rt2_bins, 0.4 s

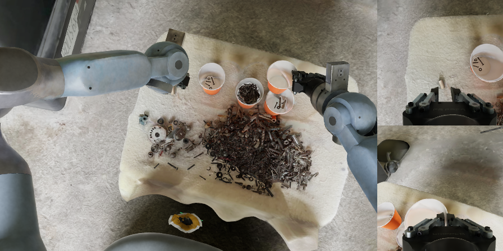R 643 -159 176, 56 33 -76, 37 -92 -13, 5. L 565 145 96, 22 3 -98, -3 -100 -4, 24. Camera 132 -10 1302, 26 7 -96, 25 -97 0

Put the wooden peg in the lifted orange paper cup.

0 120 169 128 128 128 128 255 128 129 107 132 133 186 196
